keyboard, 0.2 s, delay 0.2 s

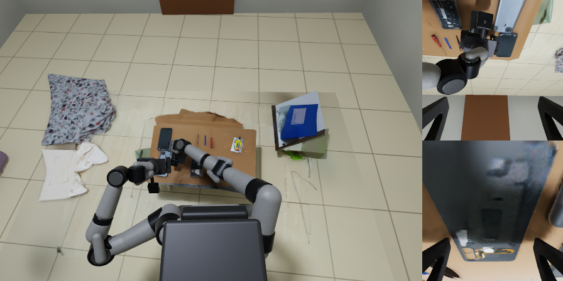R -213 1209 619, 7 94 33, -97 -1 22, 84. L -257 898 396, -1 81 58, -100 0 -2, 89. Camera 1226, -2 87 49, 100 2 0

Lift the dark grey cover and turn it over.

R> z3
